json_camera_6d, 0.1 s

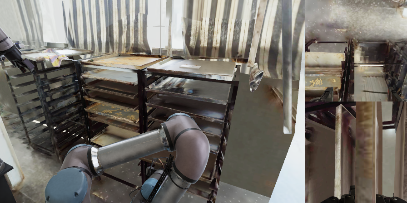R 112 369 1019, 41 -2 91, 15 -99 -8, 24. L -720 -168 1034, 18 65 74, -90 -19 39, 87. Camera 1372, -1 -92 -40
{"right": {"position": [0.112, 0.369, 1.019], "rotation": [-0.902, -0.169, 0.398, 0.148, -0.985, -0.083], "gripper": 0.024}, "left": {"position": [-0.720, -0.168, 1.034], "rotation": [-0.391, 0.737, -0.551, -0.902, -0.189, 0.388], "gripper": 0.087}}

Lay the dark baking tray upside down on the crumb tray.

{"right": {"position": [0.099, 0.328, 0.959], "rotation": [-0.909, -0.163, 0.383, 0.201, -0.978, 0.060], "gripper": 0.000}, "left": {"position": [-0.720, -0.168, 1.034], "rotation": [-0.391, 0.737, -0.551, -0.902, -0.189, 0.388], "gripper": 0.087}}
